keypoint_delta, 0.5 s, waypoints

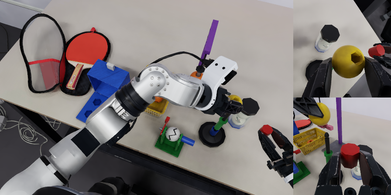R 274 504 182, -32 17 93, 95 1 32, 23. L 196 476 242, 79 60 14, 47 -45 -76, 39. Camera 687, 0 88 48, 100 0 0

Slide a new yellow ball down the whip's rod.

R501499500521501507478500493 L510517498495507510499500500
